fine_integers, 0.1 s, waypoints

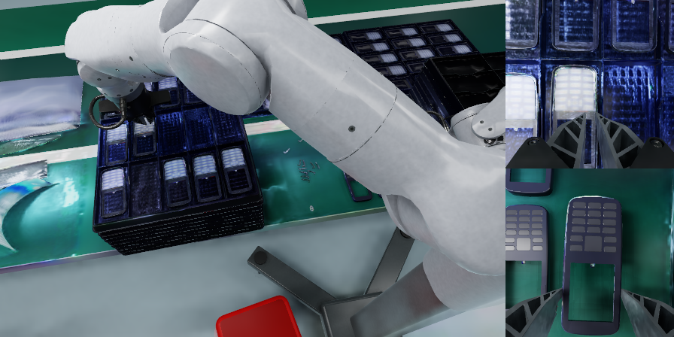R 260 -45 38, 25 -1 -97, 0 -100 1, 51. L 417 594 187, 26 0 -97, 3 -100 1, 8. Camera -125 440 762, 55 -9 -83, -17 -99 -1
26022,-4529,3756,31089,62,4011,5055,41689,59427,18741,31081,517,4060,821

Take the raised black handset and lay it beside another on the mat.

26044,-4470,3792,31178,62,3992,3562,41649,61343,18683,31125,523,4082,756
